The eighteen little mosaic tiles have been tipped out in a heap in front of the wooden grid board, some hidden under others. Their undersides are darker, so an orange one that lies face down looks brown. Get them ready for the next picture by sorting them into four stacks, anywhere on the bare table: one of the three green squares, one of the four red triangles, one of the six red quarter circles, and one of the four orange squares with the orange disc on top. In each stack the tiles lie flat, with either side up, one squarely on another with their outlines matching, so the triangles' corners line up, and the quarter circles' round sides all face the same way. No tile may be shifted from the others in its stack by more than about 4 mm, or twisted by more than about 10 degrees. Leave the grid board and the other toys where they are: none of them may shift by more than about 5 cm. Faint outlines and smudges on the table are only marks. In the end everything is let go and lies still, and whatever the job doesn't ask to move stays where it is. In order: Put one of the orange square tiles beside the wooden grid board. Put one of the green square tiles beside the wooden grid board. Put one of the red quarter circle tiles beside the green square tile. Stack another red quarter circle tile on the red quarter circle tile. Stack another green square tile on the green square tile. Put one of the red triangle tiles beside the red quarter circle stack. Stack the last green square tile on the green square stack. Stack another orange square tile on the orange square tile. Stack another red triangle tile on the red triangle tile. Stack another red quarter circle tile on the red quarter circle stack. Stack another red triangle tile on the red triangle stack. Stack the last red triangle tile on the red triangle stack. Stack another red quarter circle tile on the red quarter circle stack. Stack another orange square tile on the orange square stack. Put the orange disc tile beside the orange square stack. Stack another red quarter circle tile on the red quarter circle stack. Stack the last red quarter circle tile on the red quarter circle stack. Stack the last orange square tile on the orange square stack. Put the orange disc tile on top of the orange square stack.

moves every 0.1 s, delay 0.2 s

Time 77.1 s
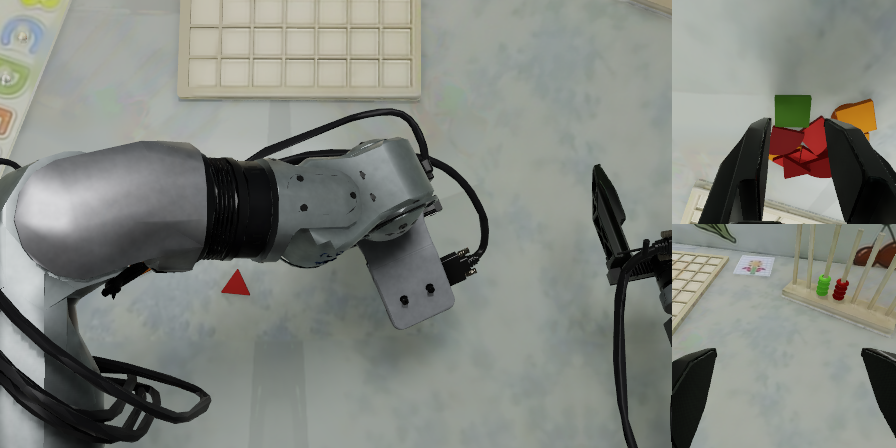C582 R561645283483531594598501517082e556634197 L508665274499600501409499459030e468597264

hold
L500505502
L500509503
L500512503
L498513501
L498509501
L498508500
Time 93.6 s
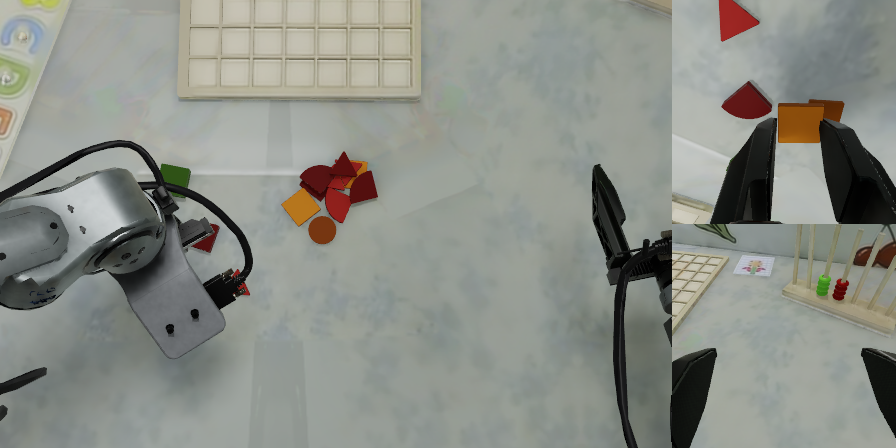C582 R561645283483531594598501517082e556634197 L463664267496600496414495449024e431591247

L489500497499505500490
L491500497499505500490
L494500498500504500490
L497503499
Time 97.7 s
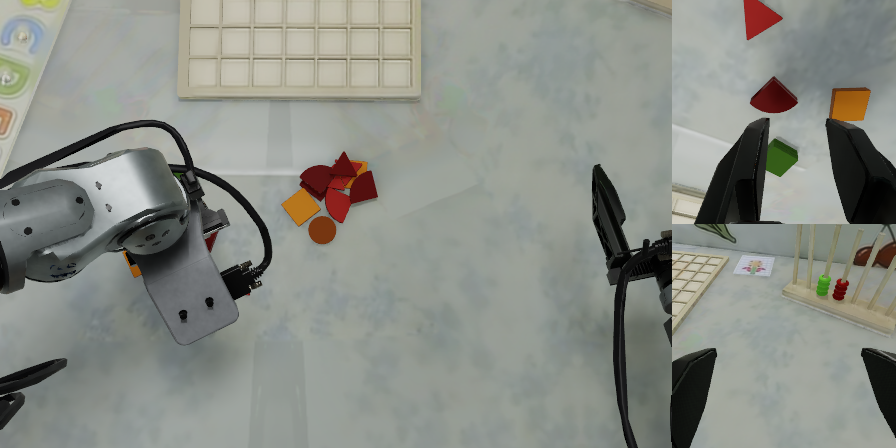C582 R561645283483531594598501517082e556634197 L471662272494600497410493456032e438592253

L534493519
L536494520
L536493520500497500500
L537493521500498501500
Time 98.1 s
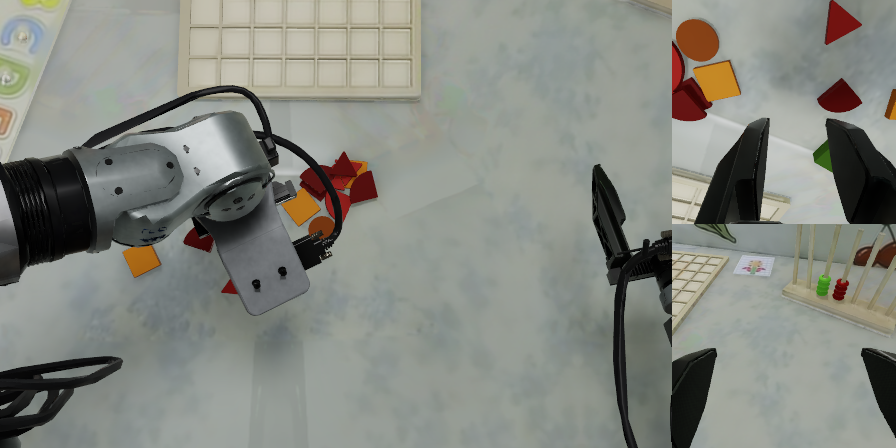C582 R561645283483531594598501517082e556634197 L483662276492600495411491456032e448594260

L533493519
L528494517
L523494516501497500500
L522494513
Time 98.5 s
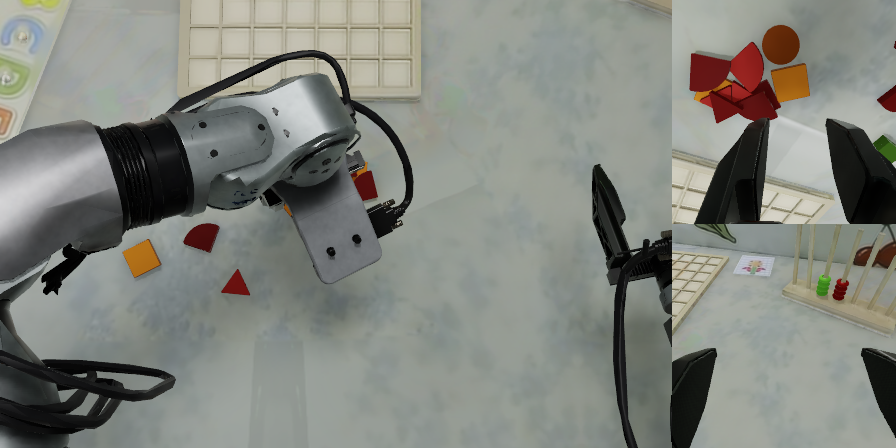C582 R561645283483531594598501517082e556634197 L495661282490599494411488455032e460596264

L517495511
L514495510500499500500
L512495508
L511496507500499500500
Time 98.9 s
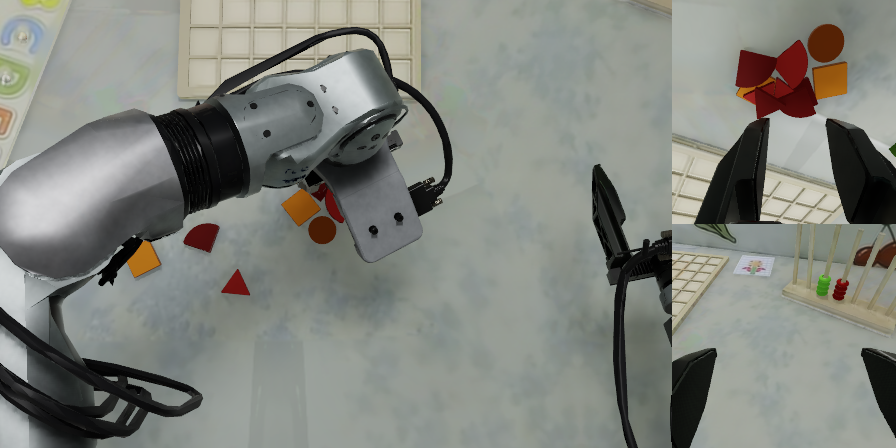C582 R561645283483531594598501517082e556634197 L500661285489599494412487454032e467598264

L508496505
L506499503
L503503503
L502505502
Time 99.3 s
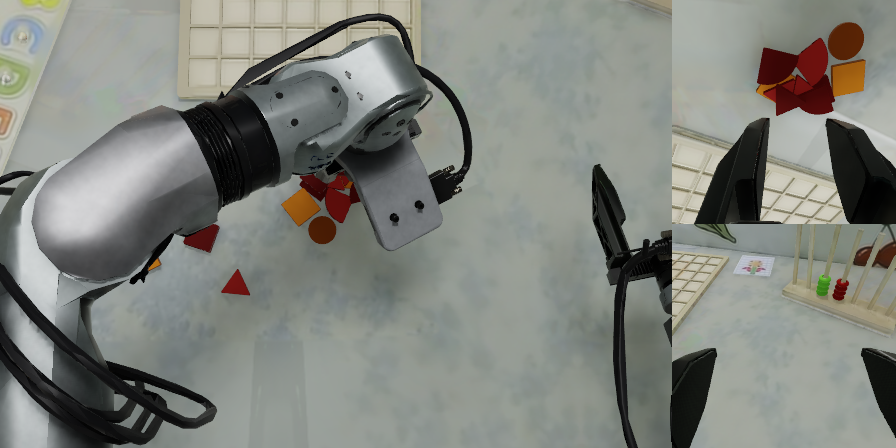C582 R561645283483531594598501517082e556634197 L502661286488599494413486453032e470599264

L502503502e505498500
L501500503e504496500
L502498502
L502497502
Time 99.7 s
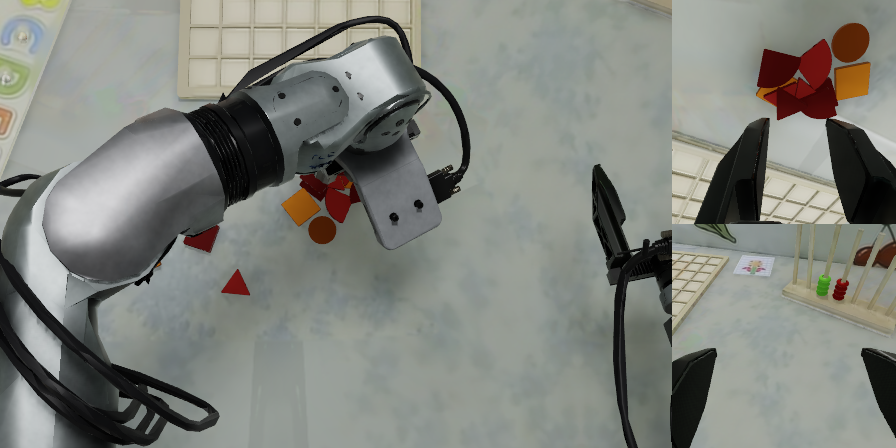C582 R561645283483531594598501517082e556634197 L502663286488599493413486453032e470599264

L503497502
L503496502
L502497502
L502498501
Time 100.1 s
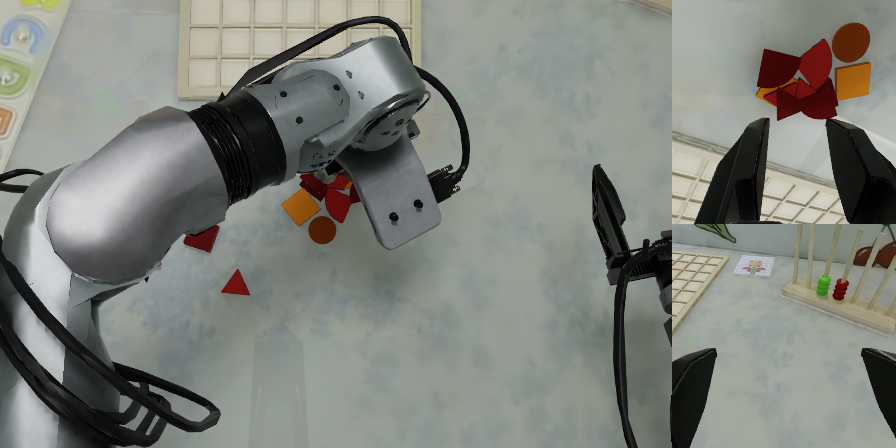C582 R561645283483531594598501517082e556634197 L502662286488599494413486453032e471599264

hold
hold
hold
hold
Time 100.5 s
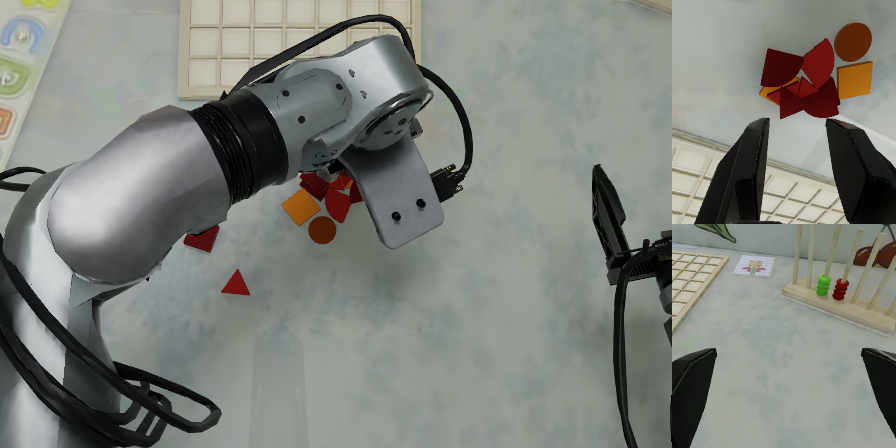C582 R561645283483531594598501517082e556634197 L502662287488599494413487453032e471599264

hold
L500506500500500501500
L499510500
L498513500501500502500
L496513500
L497509500
L496509500
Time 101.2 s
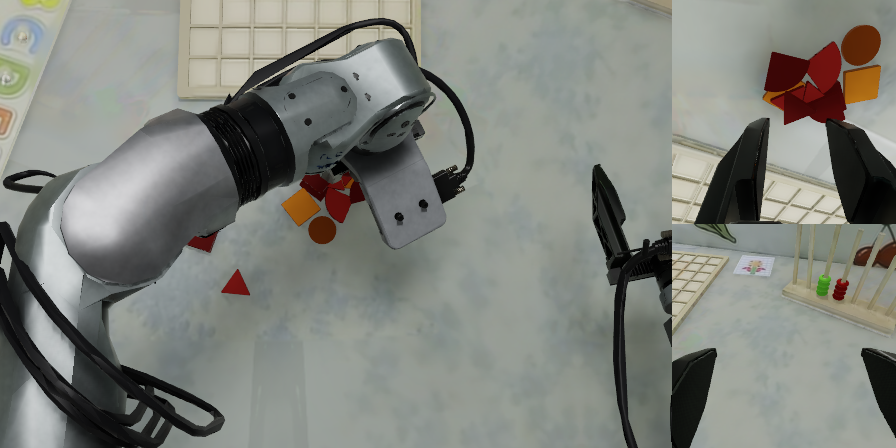C582 R561645283483531594598501517082e556634197 L503665286488599494412487454032e472600264

L496510500
L496510500
L496509500
L497508500
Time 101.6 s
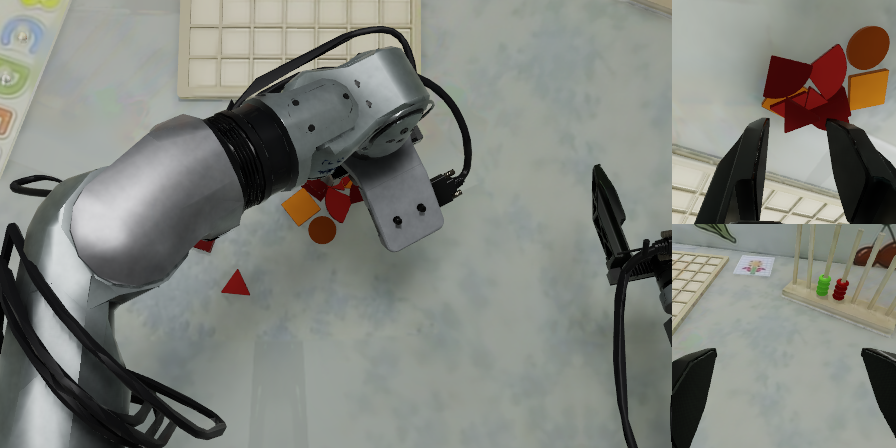C582 R561645283483531594598501517082e556634197 L503667287488599495413487453032e473601263

L497506499
L497504499
L497503499
L497503499
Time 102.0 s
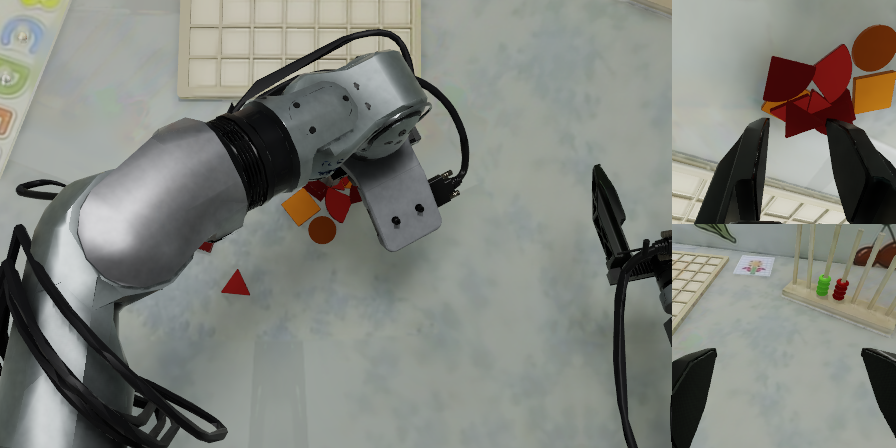C582 R561645283483531594598501517082e556634197 L503668287488599495413487453032e473602263

L497503499
L497503499
L498502500
hold
hold
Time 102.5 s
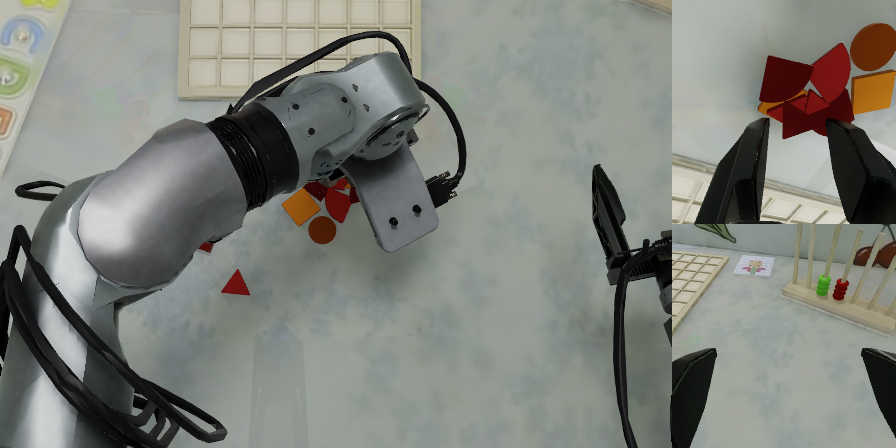C582 R561645283483531594598501517082e556634197 L502669287487599495413486453032e473602263

hold
hold
L500500500501500500481
L500499500501500500481
L500499500500500500489
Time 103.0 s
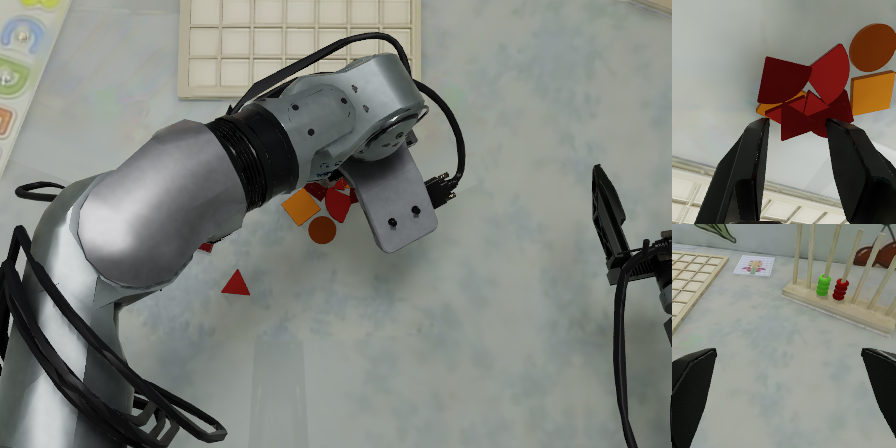C582 R561645283483531594598501517082e556634197 L502669287487599495413486453024e473603263

L500499500500500500493
L501499500500500500493
L501499500500500500493
L501492500
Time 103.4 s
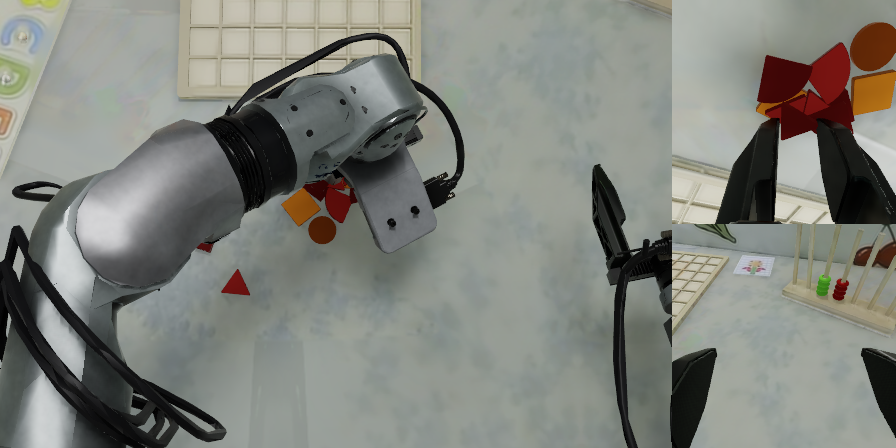C582 R561645283483531594598501517082e556634197 L502669287487599495413486453021e472602263

L502484500
L497485494501501497490
L492490487501500494490
L484495477502501492490
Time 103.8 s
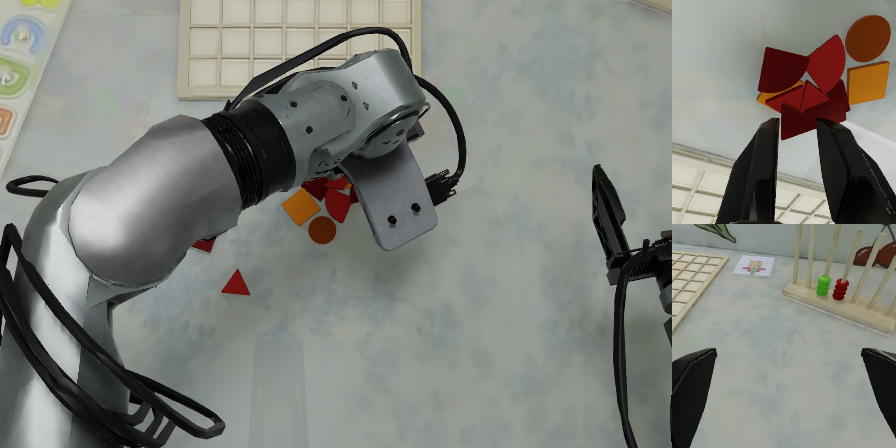C582 R561645283483531594598501517082e556634197 L501665287487599497412487454021e469600264

L482496470502502492490
L483498472502502495490
L483499471502503495490
L481499470502503495490
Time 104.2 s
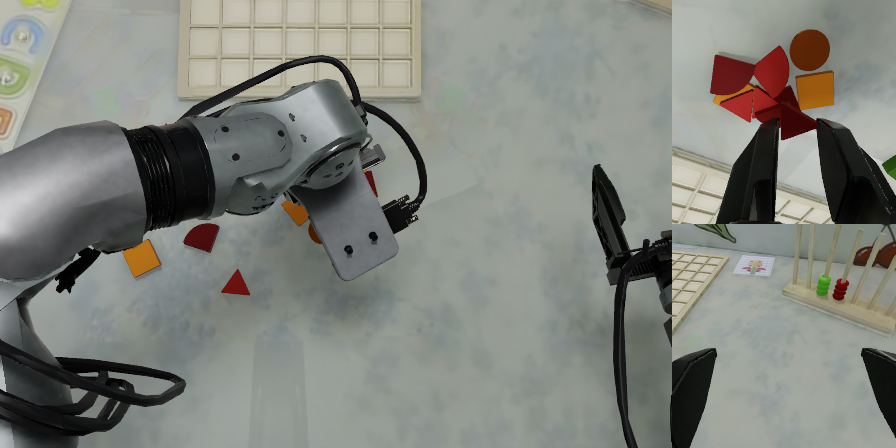C582 R561645283483531594598501517082e556634197 L493664279495600498413494452020e457595263

L477499470502502495490
L480500470502503495490
L482500473502503495490
L485501476502502495490
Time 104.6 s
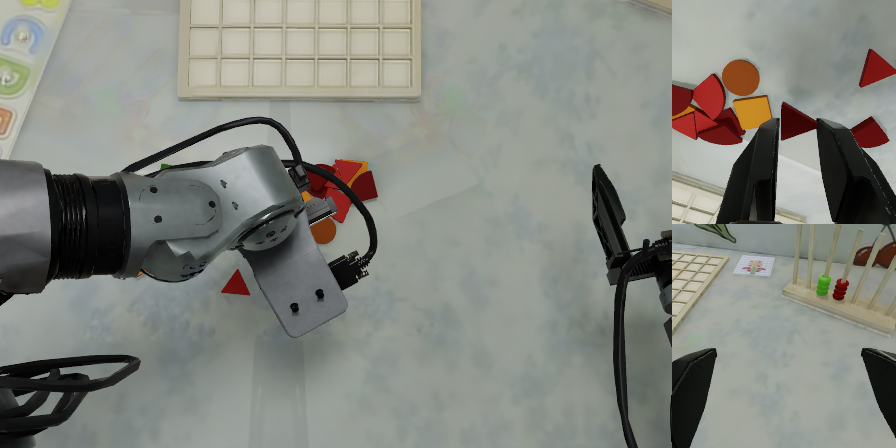C582 R561645283483531594598501517082e556634197 L485664269501600501412501453020e446592259

L488501480501502496490
L494502486501502497490
L495503488501502497490
L495503488501502496490
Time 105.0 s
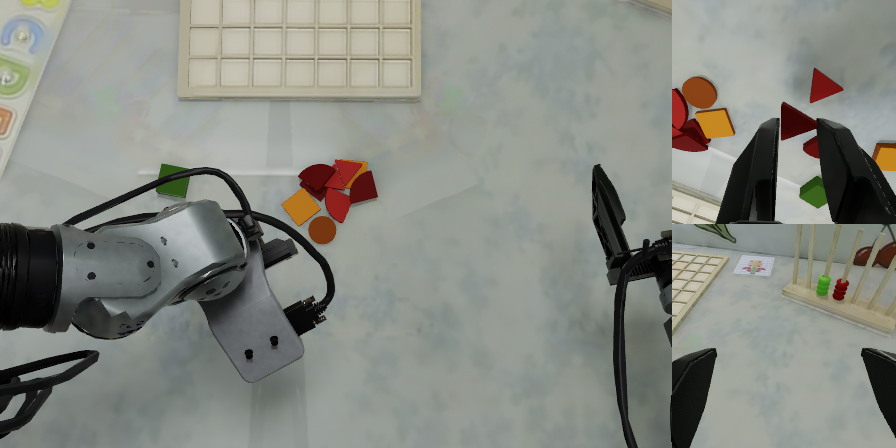C582 R561645283483531594598501517082e556634197 L481663264505600503411506454020e439591255

L493503488500501496490
L495503489500502496490
L498503490499502498490
L500505493
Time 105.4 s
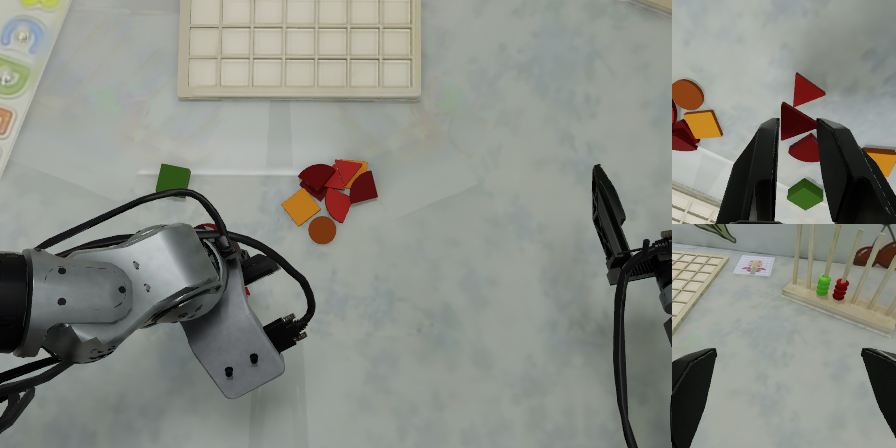C582 R561645283483531594598501517082e556634197 L478664262509599505411510455020e437591253

L501507496
L501510498
L500507499
L500505497
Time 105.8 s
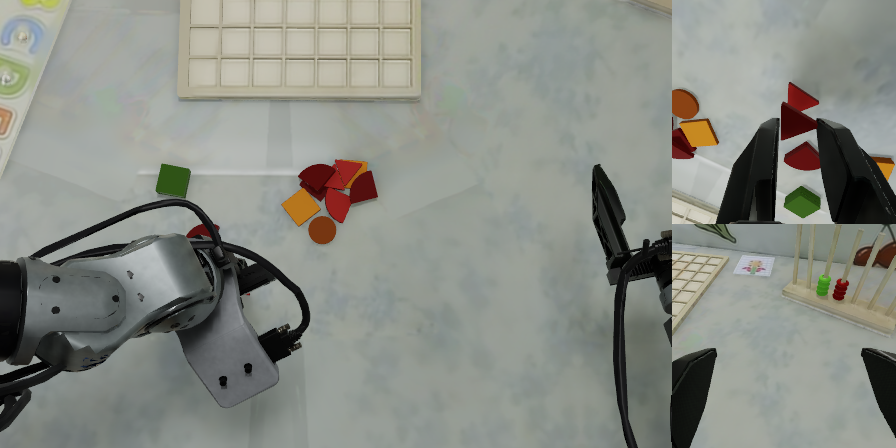C582 R561645283483531594598501517082e556634197 L478666261509599505411510455020e436592252

L500502497
L500502497
L500502497
L500502497
L500502498
hold
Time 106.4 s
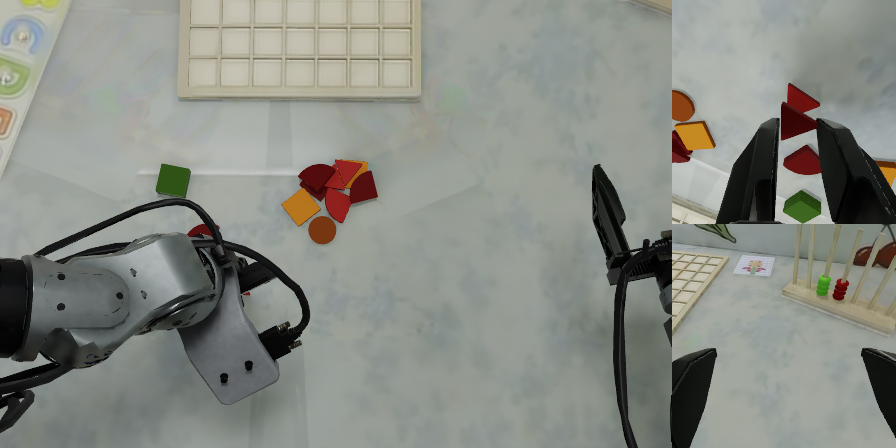C582 R561645283483531594598501517082e556634197 L478666261509599504411510456020e437593253

hold
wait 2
L500503499500501499490
L500506499500502499490
L500508500500503499490
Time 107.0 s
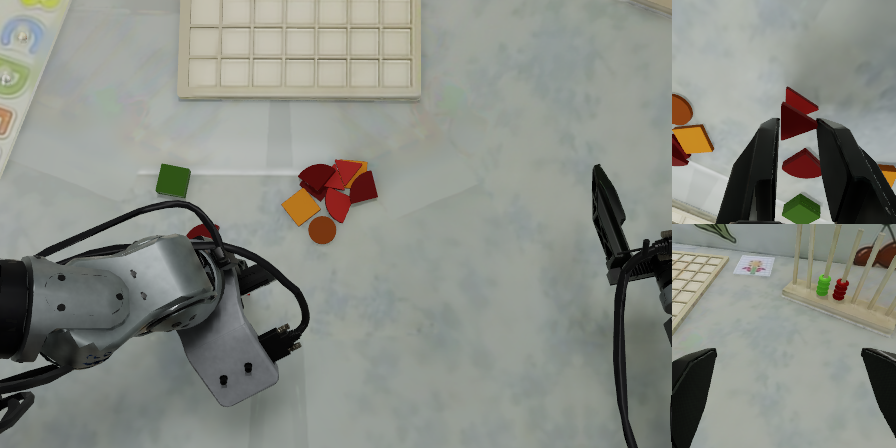C582 R561645283483531594598501517082e556634197 L478667260510599504411511456020e437593253

L500505501
L500504501
L500504500
L500504500
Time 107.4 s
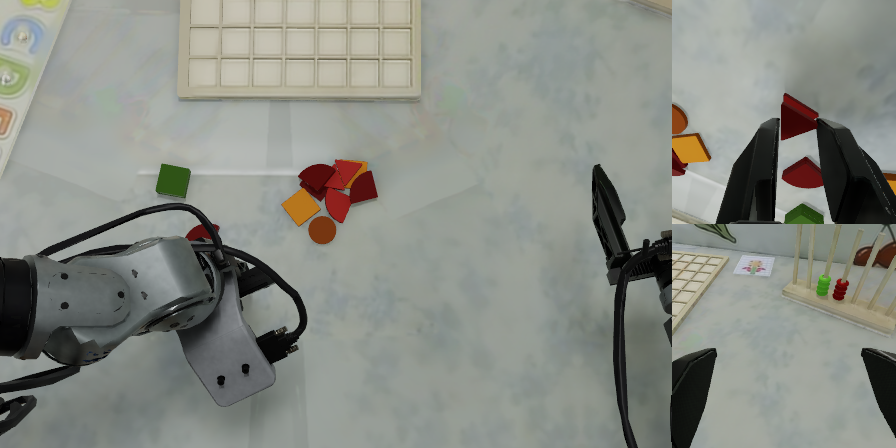C582 R561645283483531594598501517082e556634197 L478669261510599504410511458020e437594253

hold
hold
hold
hold
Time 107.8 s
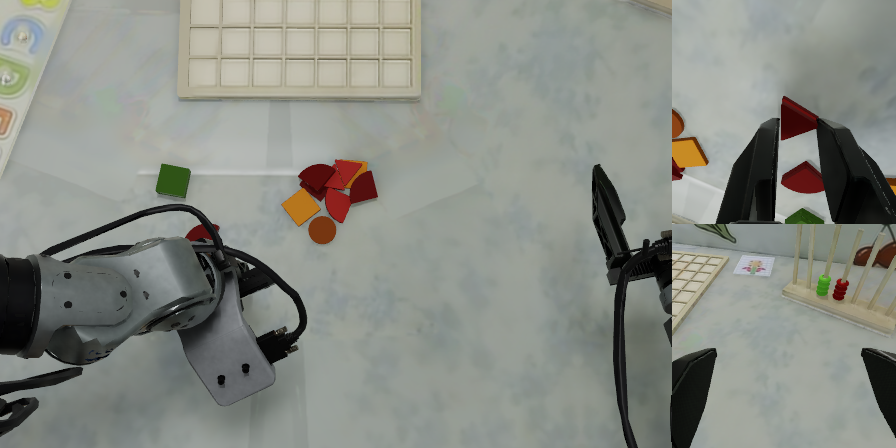C582 R561645283483531594598501517082e556634197 L478670261511599504410511458020e437595253

L500500500501500500514
L500500500500500500511
L501499500500500500507
hold
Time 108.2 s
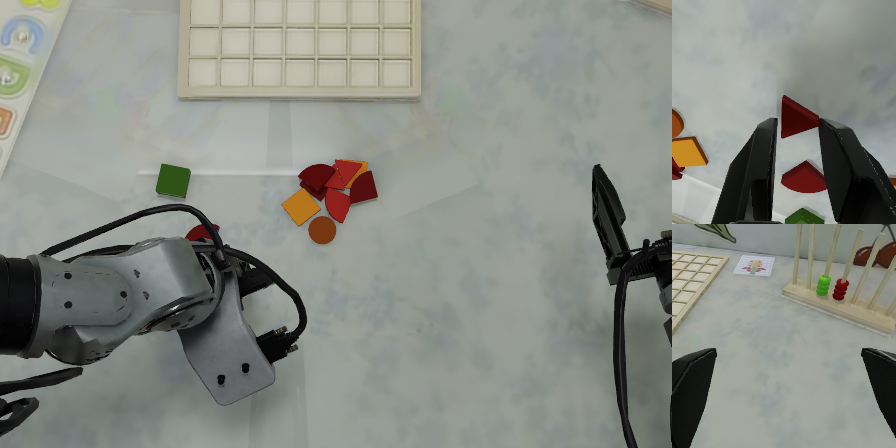C582 R561645283483531594598501517082e556634197 L478670261510599505410511458031e437595253

hold
hold
L500492500
L500486500
L502484503500508500500
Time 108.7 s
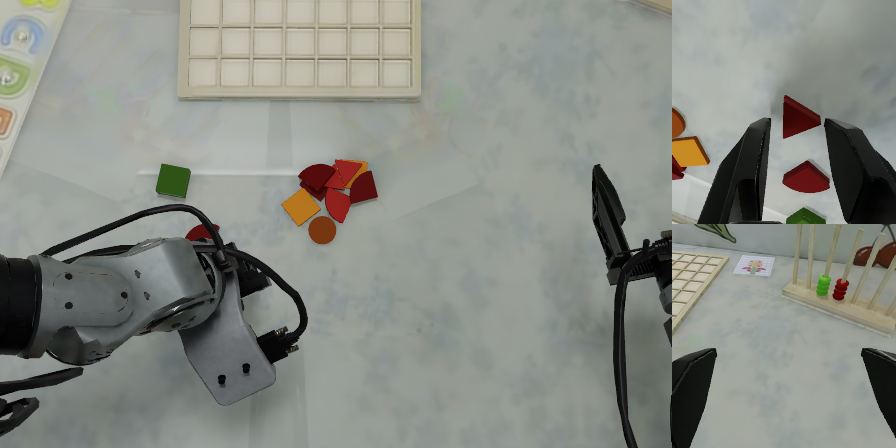C582 R561645283483531594598501517082e556634197 L478669261511599504410512459031e437594253

L504486504499517501500
L507489511499523501500
L509491517500524501500
L513493523500524500500
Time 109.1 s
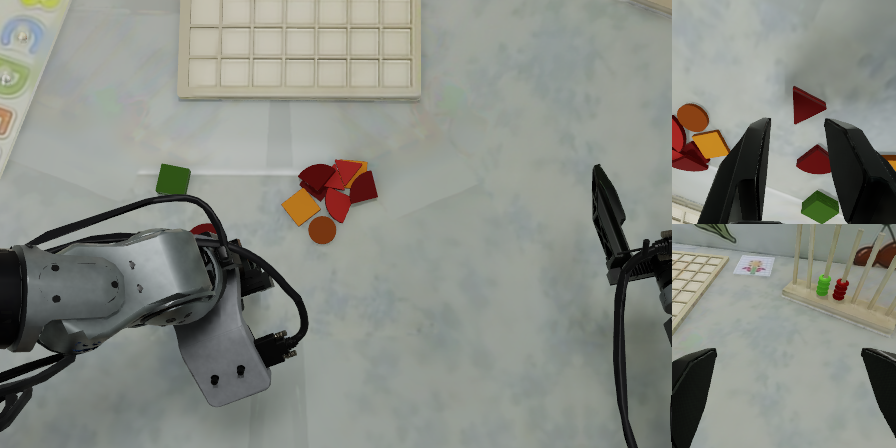C582 R561645283483531594598501517082e556634197 L481664262511599501404511476031e439590254

L515493527500524500500
L516494531500523500500
L517494534501523499500
L517495534501522498500
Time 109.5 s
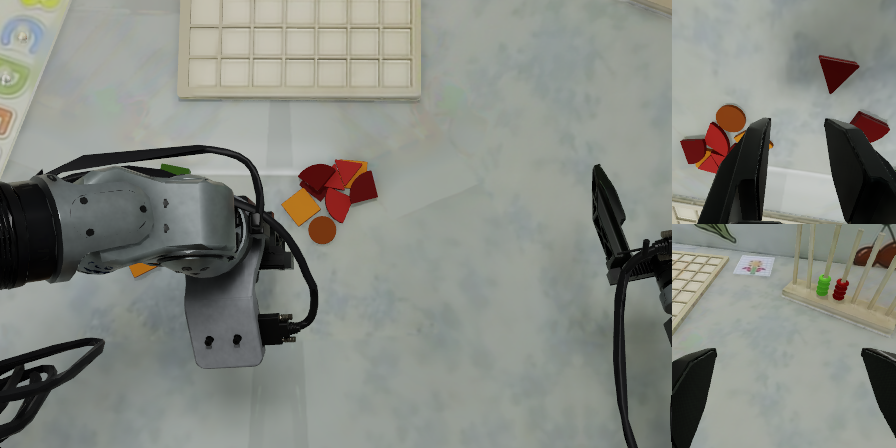C582 R561645283483531594598501517082e556634197 L486662269510599497401510502031e445589258

L515494532501520498500
L509494525501514499500
L506495521502513499500
L506496519502513499500
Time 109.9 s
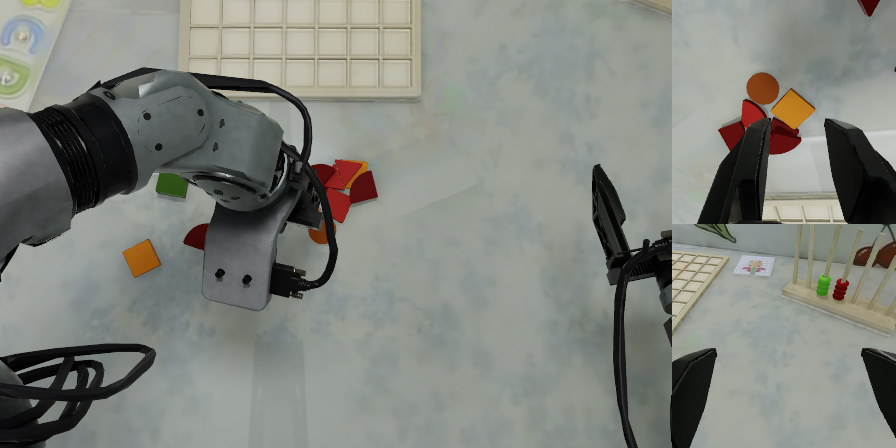C582 R561645283483531594598501517082e556634197 L492662278511599493405512529031e456591262

L506497518501513499500
L502498514501508500500
L500497512501511499500
L501497511501515498500
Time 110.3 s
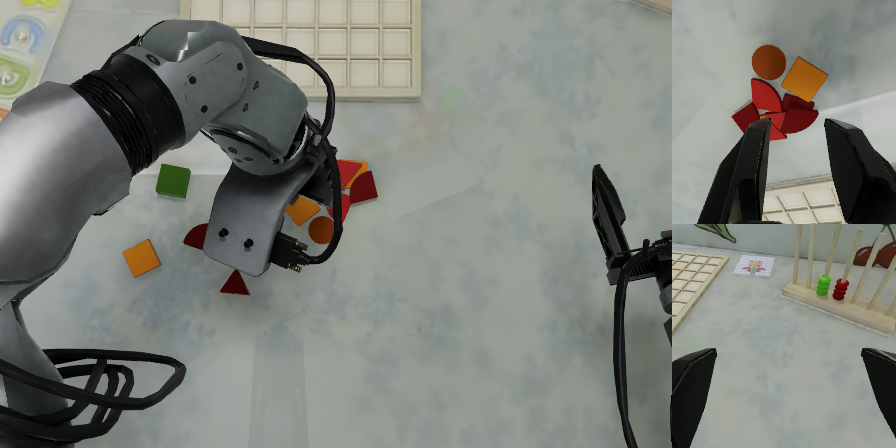C582 R561645283483531594598501517082e556634197 L495661282511599492411514543031e463592264

L500498510501513499500
L497501508501509500500
L497504506501507500500
L498506506501508500500
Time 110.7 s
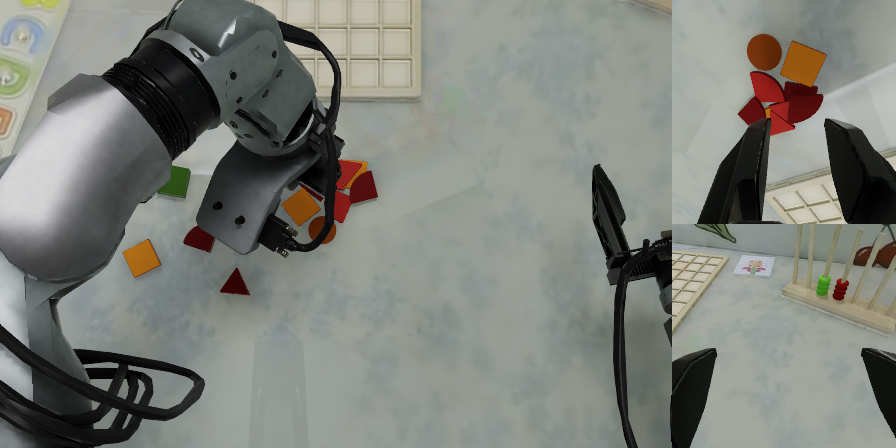C582 R561645283483531594598501517082e556634197 L496662283512599490419516557031e467593264

L498504506502505500500
L497501506
L496499505
L497499504
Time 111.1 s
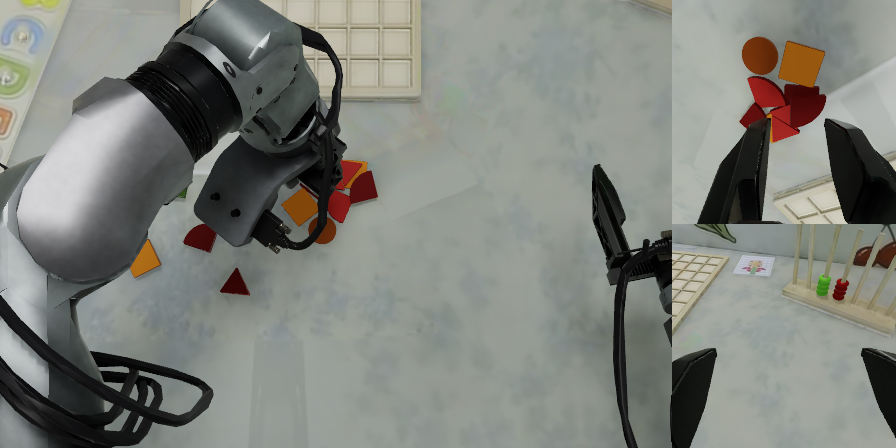C582 R561645283483531594598501517082e556634197 L496663283512599489423516562031e468594264

L497499504
L498499504
L498499504
L498499504
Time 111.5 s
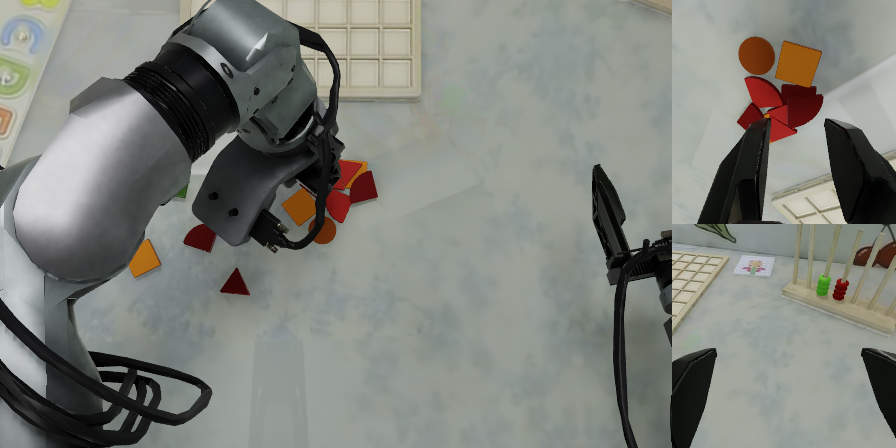C582 R561645283483531594598501517082e556634197 L496663284512599489423516562031e468594264

L498499503
hold
hold
hold
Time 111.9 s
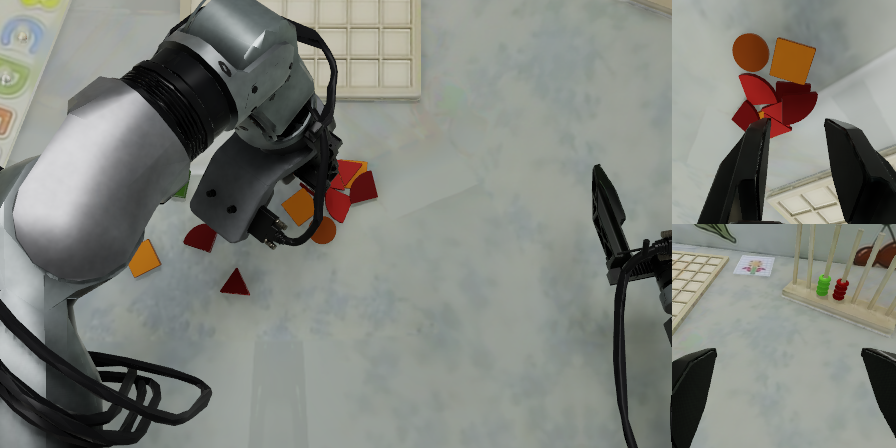C582 R561645283483531594598501517082e556634197 L495663284512599490423515562031e468595264

L501505500
L501510500500499501500
L502513500
L502512499
L501509500
L500509499
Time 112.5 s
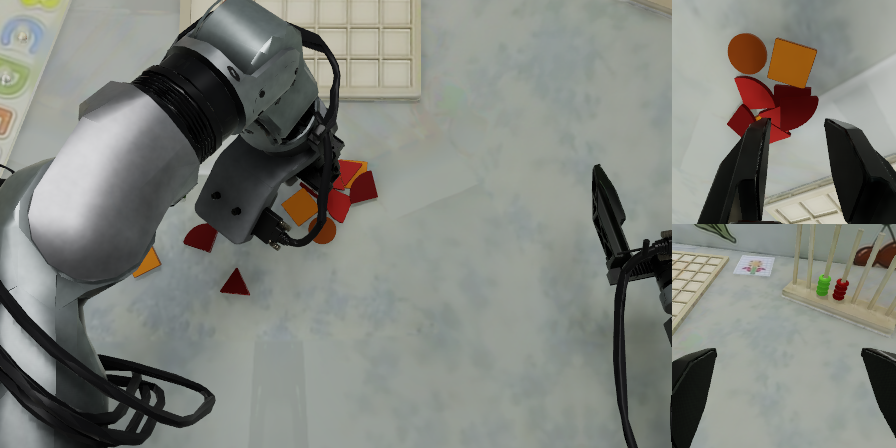C582 R561645283483531594598501517082e556634197 L496666285511599491422515561031e469596264

L501509498
L501509498
L501508498
L501507498
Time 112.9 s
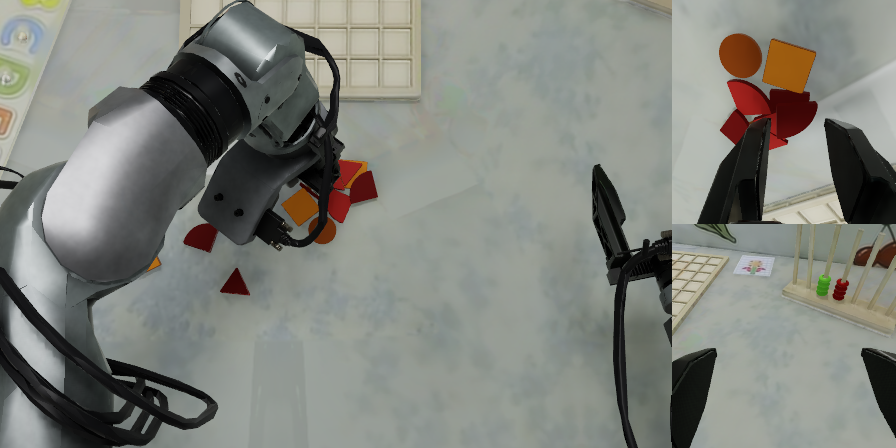C582 R561645283483531594598501517082e556634197 L496669285511599491422514561031e470598264

L501505498
L501504498
L500503498
L500503498
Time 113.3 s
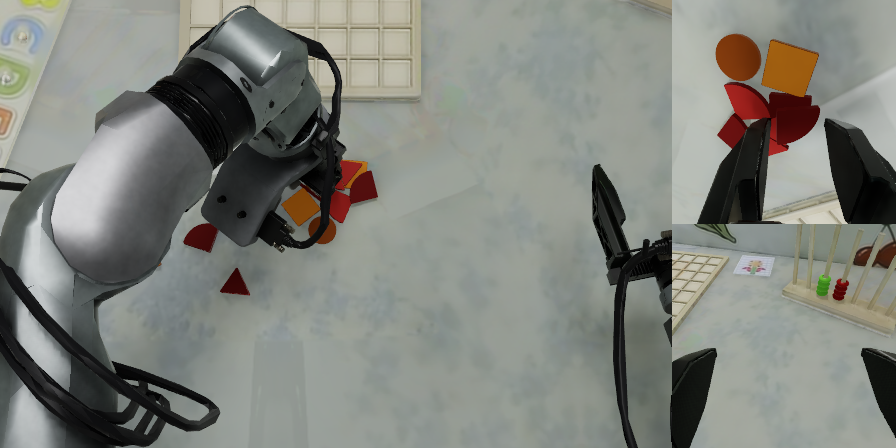C582 R561645283483531594598501517082e556634197 L496670285511599491422514561031e470599264

L501503498
L500503498
L500502498
L500501499
hold
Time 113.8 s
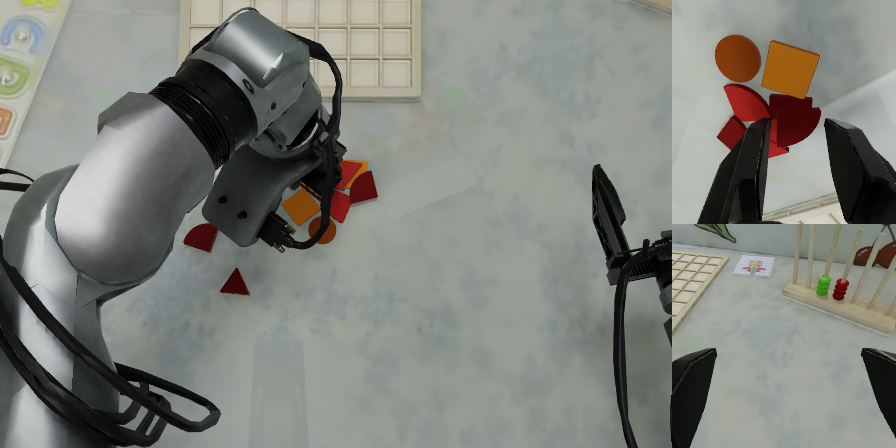C582 R561645283483531594598501517082e556634197 L496670284511599491422515561031e471599264

hold
L500501499499499500484
L500501498499499500484
L498501500500499501491
L498501500500500501493
